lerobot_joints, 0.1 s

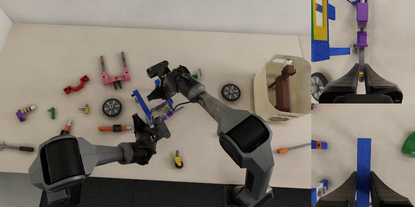R joints 37 117 -86 0 47 5, 362 -15 86, 22 15 -96, 54 -84 0, 18. L joints -71 107 -46 58 38 -54, 227 51 38, 55 5 -83, -72 -46 -51, 8. Camera -3 0 878, 37 2 -93, 6 -100 0
{"right_j1.pos": 37.5, "right_j2.pos": 116.8, "right_j3.pos": -86.3, "right_j4.pos": 0.4, "right_j5.pos": 47.2, "right_j6.pos": 4.7, "right_grip.pos": 19, "left_j1.pos": -70.6, "left_j2.pos": 106.5, "left_j3.pos": -46.0, "left_j4.pos": 57.7, "left_j5.pos": 38.2, "left_j6.pos": -53.6, "left_grip.pos": 8}

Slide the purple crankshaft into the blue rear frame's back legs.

{"right_j1.pos": 37.5, "right_j2.pos": 116.8, "right_j3.pos": -86.3, "right_j4.pos": 0.4, "right_j5.pos": 47.2, "right_j6.pos": 4.7, "right_grip.pos": 0, "left_j1.pos": -69.6, "left_j2.pos": 106.3, "left_j3.pos": -46.2, "left_j4.pos": 57.0, "left_j5.pos": 37.8, "left_j6.pos": -52.5, "left_grip.pos": 0}
